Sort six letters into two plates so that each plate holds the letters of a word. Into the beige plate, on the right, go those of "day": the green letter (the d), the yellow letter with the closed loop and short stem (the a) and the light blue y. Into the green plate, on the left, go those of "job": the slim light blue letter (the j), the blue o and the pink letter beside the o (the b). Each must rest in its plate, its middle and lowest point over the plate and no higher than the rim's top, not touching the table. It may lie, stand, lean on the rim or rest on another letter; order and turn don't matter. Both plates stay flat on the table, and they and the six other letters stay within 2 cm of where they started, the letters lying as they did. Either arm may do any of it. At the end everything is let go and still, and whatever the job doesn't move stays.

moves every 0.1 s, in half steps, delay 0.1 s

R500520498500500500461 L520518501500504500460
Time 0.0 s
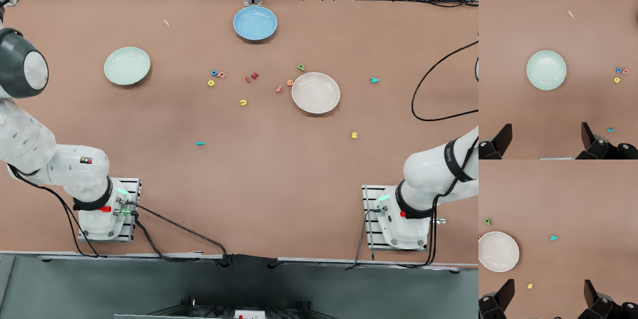C568 R644689463500600493600500500088e641626349 L387676464499600498600501493089e380623349

R498540498500502500461 L538534502500506500460
R499576496502502500462 L576566504500514500460
R497604493502504500478 L605592504500520500472
R496630487502506500493 L627612504500528500487
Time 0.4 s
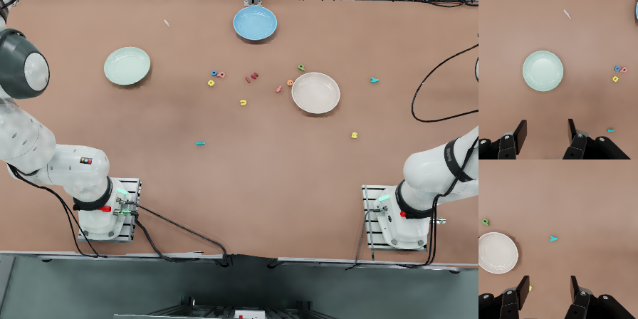C568 R644695463500600493600500501053e641626349 L393681464499600498599501488052e381623349

R493642481504510501500 L637620503500532498500
R493648479504512501500 L637622503502538498500
R491648478504512501500 L633620503502542498500
R491646478506514501500 L629618504502546498500
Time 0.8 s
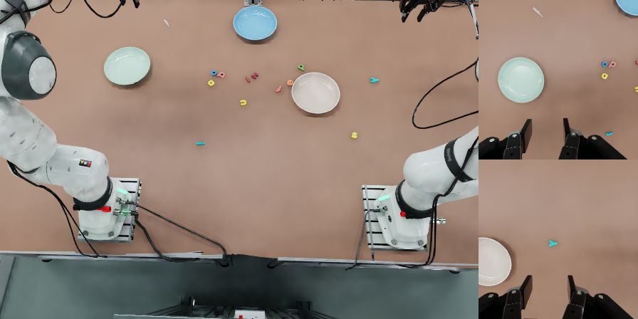C568 R644717463500600494600500498049e641626349 L414699465499600498596501472044e384624352

R489646482506514501500 L627616504500550498500
R488646484506514501500 L626616508502552500500
R488646486504514501500 L626616510502552500500
R488646488504512501500 L625618514502552502500
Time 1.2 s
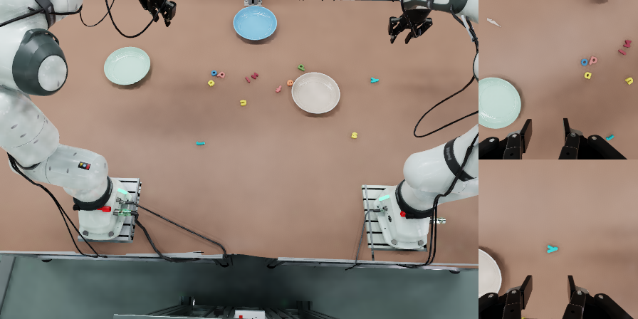C568 R643740460500600496600500493049e642627352 L435718465501600498587499450044e389627358

R489648492504512501500 L627618516504554503500
R489644494504512501500 L627618518504554503500
R490642496504512501500 L628618522504552503500
R492620499504510501500 L620624525502550500500
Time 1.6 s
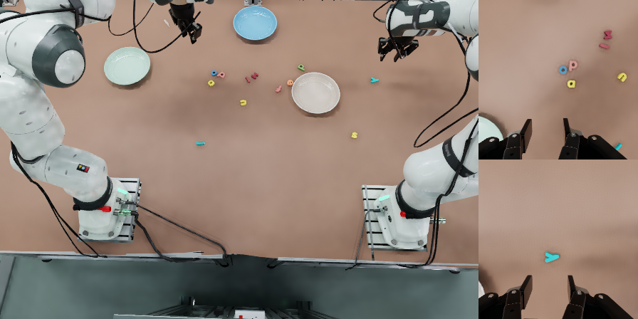C568 R643763459500600498599500488049e642631361 L455737464501600499571499429044e395633368

R492602499502508500500 L615632528502548500500
R494574501502506500500 L599644528502544500500
R494554501 L587654528504540501500
R493528503 L565646526504534501500
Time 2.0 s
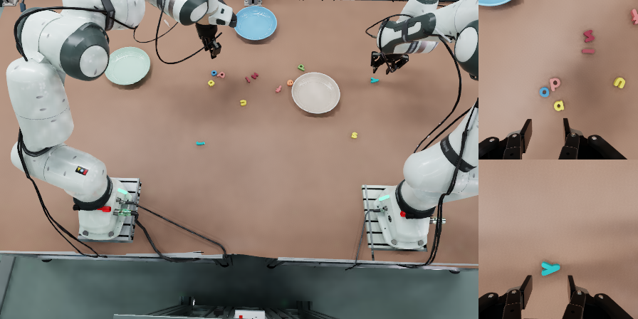C568 R642780458499600498599501486049e642636369 L472758464501600499553499415044e403643379

R495510503 L547632524502528500500
R495498503 L527600522502520500500
R495494503 L514570525504514501500
R495494503 L508534524506510503500
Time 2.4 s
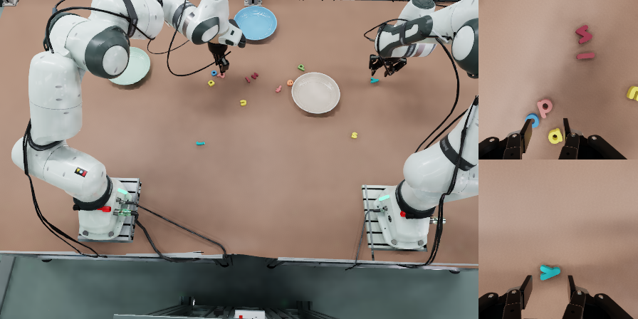C568 R642783458499600499599501486049e642637372 L479780465501600498543497410044e409654388

R495494503 L505508521506508503500
R495494503 L503494519506506503500
R496494501 L503490517506506503500
R498494500 L500492514504506503500
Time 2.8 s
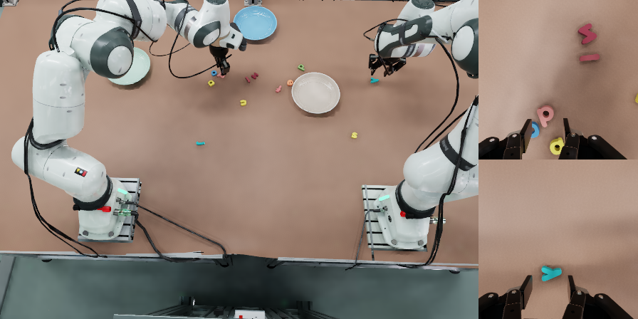C568 R642783459499600499599501485049e642637372 L480783466502600498542498409044e410657390

R500494500 L500494512504506503500
R502494498 L498496510
R502496498 L499498506
R502496498
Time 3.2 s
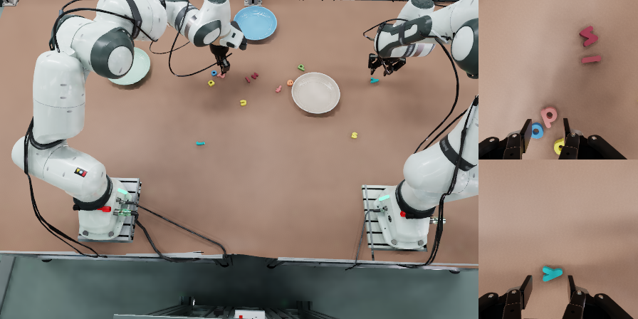C568 R642782459499600500599501484049e642637372 L480782467501600500540499408044e410657390

hold
R501500496
R499500496
R499502496
R499502496
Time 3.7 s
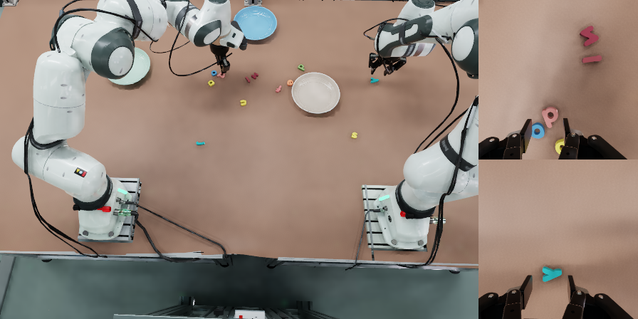C568 R642782459499600500599501484049e642637371 L480782468500600500539500408044e410657390

R501502496
R501502496
R501520494 L500520498500498500500
R501538492498496500500 L503540496500496500500
R501552494 L502552498
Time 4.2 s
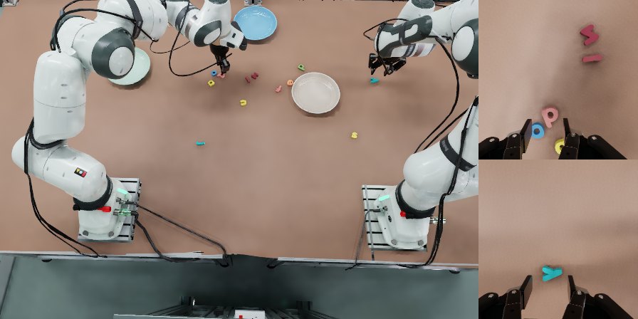C568 R642782459499600499599501484049e642637372 L479783467500600499539499408044e411658390

R502560502 L506556501
R503556509 L507546505504496499500
R502550512 L509536507505496497500
R502536514 L509518507505494497500
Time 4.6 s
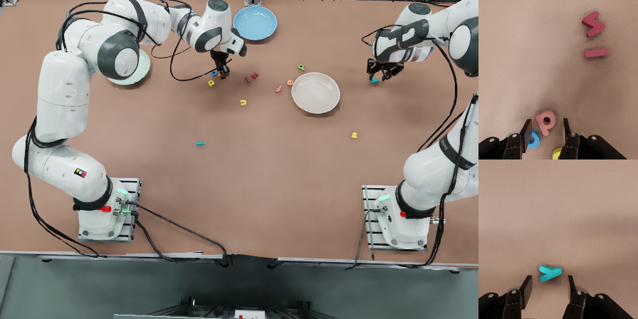C568 R642788456499600498599500484049e642639374 L479791466499600498539499408044e412661392

R503522517 L509506507505494497500
R503514517 L507498507504494499500
R503512519 L507496507504494499500
R503512519 L505498505504494499500
